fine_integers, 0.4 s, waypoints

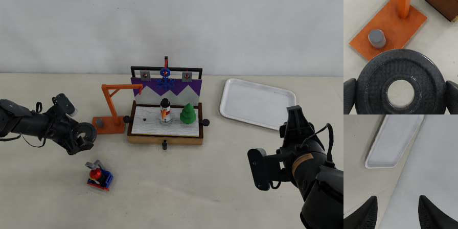R 325 -265 236, 78 -27 -57, 63 32 71, 43. L 408 271 62, 33 -36 -87, -74 -67 0, 94. Camera 91 -20 628, 58 2 -81, 4 -100 0
32466,-26504,23576,14007,17080,4025,4298,40762,27100,6229,26112,-11543,6880,9366

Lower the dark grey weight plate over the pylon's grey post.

32465,-26534,23575,14018,17077,3997,4346,45777,25311,8930,24363,-13973,6766,5327
